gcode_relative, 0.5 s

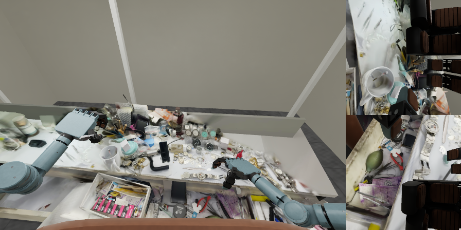R 399 -241 28, -34 32 -88, -92 8 38, 106, tips -75 -55 119, -105 -172 114, -85 -191 107, -14 -81 61, 5 -92 52. L 508 330 249, 26 3 -97, 96 11 26, 35, tips -73 78 104, -75 121 111, -53 135 111, -12 83 62, 8 92 53. Base. Camera 57 0 704, 78 1 -63, 1 -100 -1

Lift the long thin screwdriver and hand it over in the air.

T1 G91 G1 X-16.2 Y-20.8 Z-0.9 A0.1 B-0.1 C0.0 S104.7
T1 M100 (middle) -0.6 -1.1 -0.6
T2 G91 G1 X0.0 Y0.0 Z0.0 A0.0 B0.0 C0.0 S36.4
